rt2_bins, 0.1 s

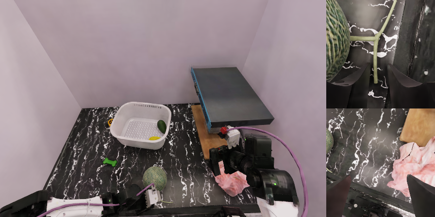R 188 -266 273, 68 31 -67, 36 -93 -7, 86. L 99 22 20, 17 -73 -66, -98 -21 -3, 26. Camera -68 -53 856, 69 0 -73, -3 -100 -3

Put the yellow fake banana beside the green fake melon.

0 128 128 128 128 128 128 0 129 132 148 125 125 120 151
